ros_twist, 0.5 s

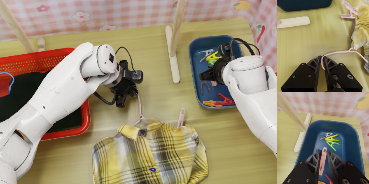R 593 -174 71, 47 24 -85, 45 -89 -1, 16. L 488 57 15, 5 -42 -91, -99 -14 1, 5. Camera 103 -35 1057, 35 7 -93, 20 -98 0

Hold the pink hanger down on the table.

right_twist: {linear: {x: -0.003, y: 0.000, z: -0.075}, angular: {x: 0.00, y: 0.00, z: 0.00}}
right_gripper: {position: 0.000}
left_twist: {linear: {x: 0.000, y: 0.000, z: 0.000}, angular: {x: 0.00, y: 0.00, z: 0.00}}
left_gripper: {position: 0.000}
